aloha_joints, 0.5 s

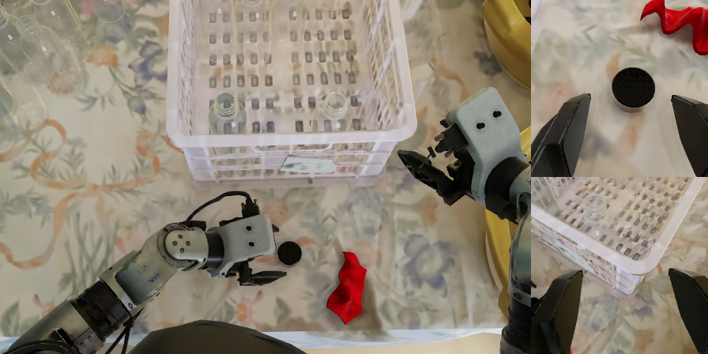R joints -60 -33 5 6 1 57 65, 389 -97 230, 48 64 -61, 79 -61 -1, 59. L joints -20 32 -28 2 -8 21 -37, 253 37 32, 34 -71 -62, -90 -44 2, 59. Camera 106 4 784, 32 10 -94, 31 -95 0
[-0.346, 0.563, -0.481, 0.038, -0.135, 0.359, -0.645, 0.72, -1.055, -0.579, 0.089, 0.100, 0.018, 1.003, 1.137, 0.72]

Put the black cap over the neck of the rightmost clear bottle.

[-0.418, 0.464, -0.529, 0.214, -0.089, 0.293, -0.616, 0.73, -1.055, -0.579, 0.089, 0.100, 0.018, 1.003, 1.137, 0.73]
